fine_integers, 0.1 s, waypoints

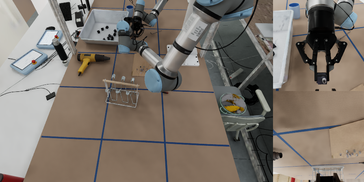R 438 -44 143, 17 81 -57, -98 21 0, 27. L 449 22 207, -14 -68 -72, -98 21 -1, 24. Camera 377 1111 1000, 2 -57 -82, -100 -3 0
43795,-4377,14340,-14359,17703,7575,2660,44851,2238,20674,15563,-19270,6352,2350

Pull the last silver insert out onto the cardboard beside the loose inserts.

43904,-4368,14418,-14316,17730,7626,16,44740,2008,20654,15575,-19268,6335,2321
